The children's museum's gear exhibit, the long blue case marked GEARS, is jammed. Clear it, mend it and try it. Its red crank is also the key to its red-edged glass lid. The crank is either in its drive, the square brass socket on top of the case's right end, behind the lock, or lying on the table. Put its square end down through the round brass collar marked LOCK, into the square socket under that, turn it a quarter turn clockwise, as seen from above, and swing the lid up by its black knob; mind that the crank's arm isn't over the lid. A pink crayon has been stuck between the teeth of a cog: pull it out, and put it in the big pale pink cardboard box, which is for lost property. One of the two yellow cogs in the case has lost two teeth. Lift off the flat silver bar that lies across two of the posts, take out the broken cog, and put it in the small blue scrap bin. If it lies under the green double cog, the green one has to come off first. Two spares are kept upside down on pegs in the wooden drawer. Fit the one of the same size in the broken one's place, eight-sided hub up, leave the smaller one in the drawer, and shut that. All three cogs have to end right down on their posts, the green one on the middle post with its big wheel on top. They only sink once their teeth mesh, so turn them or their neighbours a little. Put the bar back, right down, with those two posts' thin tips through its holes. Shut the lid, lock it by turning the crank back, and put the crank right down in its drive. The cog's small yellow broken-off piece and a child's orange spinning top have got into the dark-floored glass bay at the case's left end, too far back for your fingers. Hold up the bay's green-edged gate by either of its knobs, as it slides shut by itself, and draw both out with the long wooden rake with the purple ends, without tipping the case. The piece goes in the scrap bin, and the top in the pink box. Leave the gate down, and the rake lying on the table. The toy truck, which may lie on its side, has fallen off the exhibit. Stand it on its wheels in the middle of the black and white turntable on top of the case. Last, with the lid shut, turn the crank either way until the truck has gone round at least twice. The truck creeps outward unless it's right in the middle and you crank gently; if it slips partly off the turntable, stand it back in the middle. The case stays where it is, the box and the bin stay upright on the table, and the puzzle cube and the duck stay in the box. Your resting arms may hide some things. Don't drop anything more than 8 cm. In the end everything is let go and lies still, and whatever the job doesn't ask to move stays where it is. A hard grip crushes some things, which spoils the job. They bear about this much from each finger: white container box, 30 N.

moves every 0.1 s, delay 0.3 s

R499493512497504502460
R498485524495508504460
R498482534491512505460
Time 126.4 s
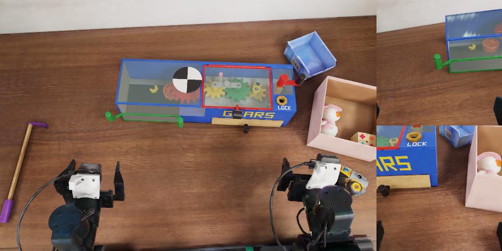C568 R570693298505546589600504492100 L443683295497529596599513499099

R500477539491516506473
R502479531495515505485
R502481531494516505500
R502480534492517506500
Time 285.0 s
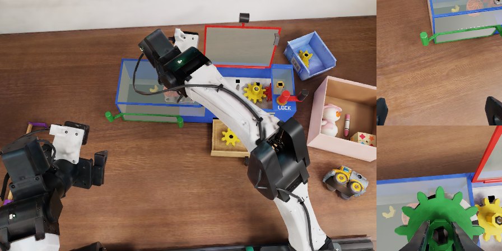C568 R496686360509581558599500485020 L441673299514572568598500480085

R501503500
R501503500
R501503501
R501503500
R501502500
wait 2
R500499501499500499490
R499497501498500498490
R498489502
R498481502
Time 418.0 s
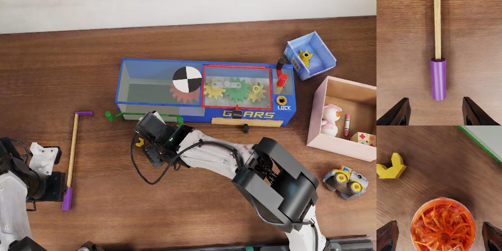C568 R478721319476592532580500560074 L413705283500599511600500502045

R500500502
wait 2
R501501501
R502501501
hold
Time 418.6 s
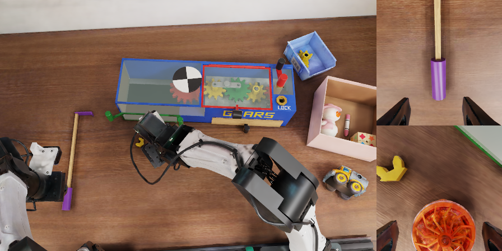C568 R478721319476591533580500560074 L413705283500599511600500502045

hold
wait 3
R500501499500500499465
R500501499500500499465
R500501500500500499484
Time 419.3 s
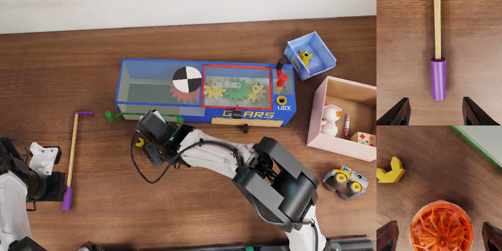C568 R478721319475591533580500560074 L413705283500599511600500502045

R500501500500500500489
R500501499500500500489
R500501499500500500489
hold
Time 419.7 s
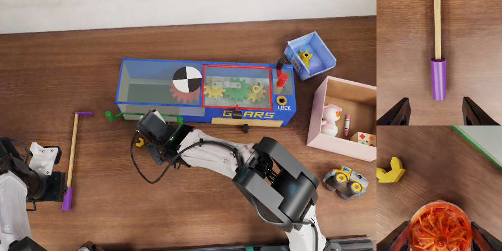C568 R478721319475591533580500560051 L413705283500599511600500502045

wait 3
R500484493
R501468487501500501490
R504453488502501501490
R503441490504501503490
R514447495505506503490
R525457500505511502490
R529471500503512501490
R538479498502517500490
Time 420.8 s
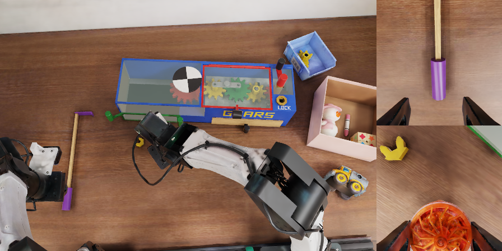C568 R482712315479593530580499559051 L413705283500599511600500502045

R545481500503521500490
R539480502504519501490
R539477503505521502490
R542477501504522501490
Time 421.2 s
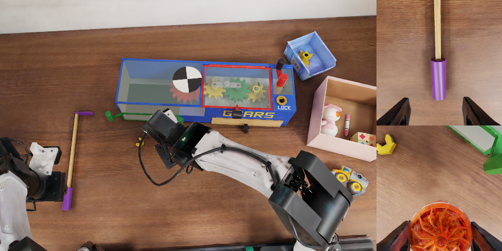C568 R491708313484593532587498549051 L413705283500599511600500502045

R539480500504520501490
R539479502505521502490
R543480501504523501490
R539482501504520501490
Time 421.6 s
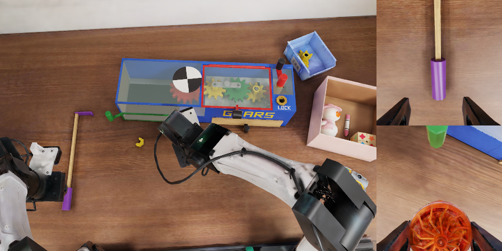C568 R503704313491593536595497532051 L413705283500599511600500502045

R540481501505521501490
R543481499504522501490
R539483499504519500490
R539482500505521501490
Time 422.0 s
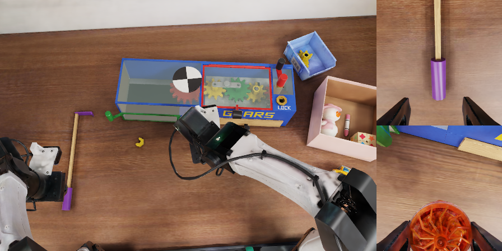C568 R512701313497593538599497516051 L413705283500599511600500502045

R543482498505522500490
R539484498504519500490
R540483499505520500490
R543483497504522500490
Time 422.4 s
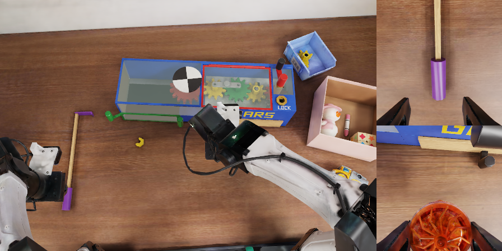C568 R525698313506593537600496494051 L413705283500599511600500502045

R539485497504519500490
R539484497505520500490
R543484496504521499490
R538486496504518499490
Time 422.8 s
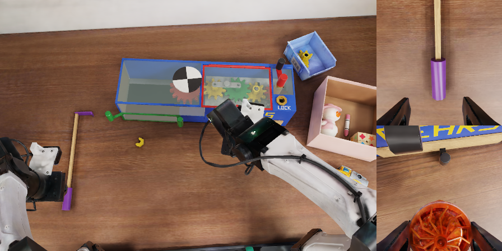C568 R535695313513592536597496477051 L413705283500599511600500502045

R539479501507520500490
R542473503508523501490
R549478505506525499490
R548484509504525498490
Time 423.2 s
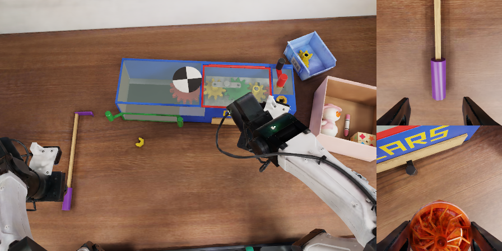C568 R546692313519592534591497458051 L413705283500599511600500502045

R535488508504519498490
R535490509503519498490
R539491510503520498490
R535490510503517498490
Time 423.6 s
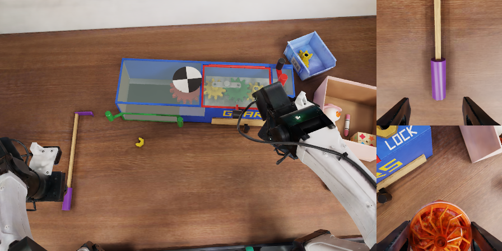C568 R560690314527592530579497438051 L413705283500599511600500502045

R536490510503518498490
R538490511503519498490
R534490509503517498490
R535490509503518497490
